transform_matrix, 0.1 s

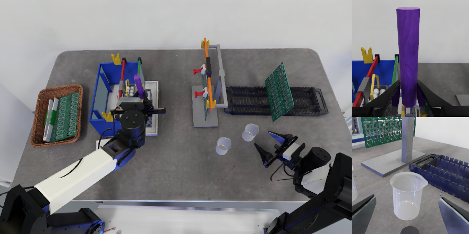R 334 -303 76, 74 65 -18, 66 -75 1, 74. L 405 150 260, 98 4 -18, 4 -100 1, 18. Camera -7 5 870, 47 4 -88, 4 -100 -2
right matrix: 0.128 0.660 0.740 0.334 0.126 -0.751 0.648 -0.303 0.984 0.010 -0.179 0.076; gripper: 0.074
left matrix: 0.184 0.041 0.982 0.405 0.017 -0.999 0.038 0.150 0.983 0.010 -0.185 0.260; gripper: 0.018

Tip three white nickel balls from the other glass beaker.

right matrix: 0.128 0.660 0.740 0.333 0.126 -0.751 0.648 -0.303 0.984 0.010 -0.179 0.076
left matrix: 0.189 0.035 0.981 0.404 0.004 -0.999 0.034 0.161 0.982 -0.002 -0.189 0.264; gripper: 0.000
